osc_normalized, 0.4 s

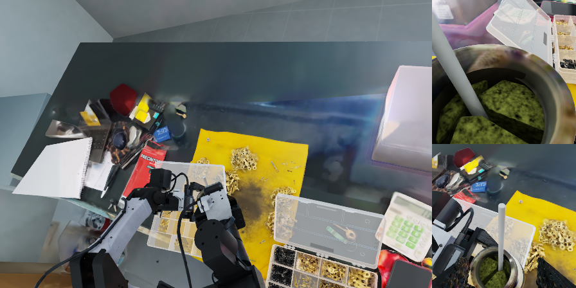R 351 112 291, 59 67 -46, 62 -73 -27, 52. L 349 171 137, 28 -92 -29, -96 -27 -7, 71. Camera 322 -140 875, 25 43 -87, 30 -89 -35

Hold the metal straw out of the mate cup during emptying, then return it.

[0.005, -0.001, -0.001, 0.000, 0.005, 0.004, -0.09, -0.001, -0.001, 0.002, 0.001, 0.008, 0.002, 0.36]
